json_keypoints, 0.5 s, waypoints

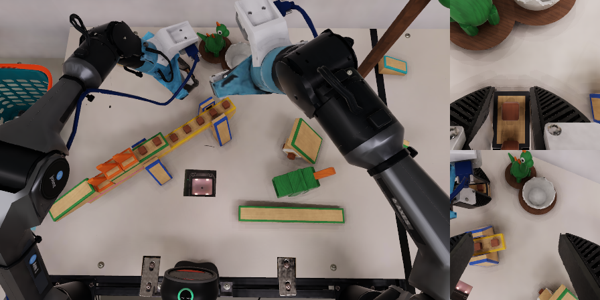R 404 -62 203, 50 21 -84, 40 -92 1, 82. L 492 71 25, 25 -43 -87, -87 -50 0, 31. Camera 117 -22 690, 28 1 -96, 1 -100 0
{"right": {"points": [343.7, -87.1, 303.8, 383.0, -15.0, 202.4, 424.2, -108.7, 203.5]}, "left": {"points": [462.9, 122.9, 129.3, 470.0, 58.2, 25.4, 514.5, 83.6, 25.2]}}

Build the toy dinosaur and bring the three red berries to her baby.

{"right": {"points": [323.7, -192.3, 239.4, 341.9, -96.3, 152.6, 415.9, -168.6, 149.9]}, "left": {"points": [376.2, 70.4, 250.9, 413.9, 8.4, 154.7, 430.7, 19.3, 156.4]}}
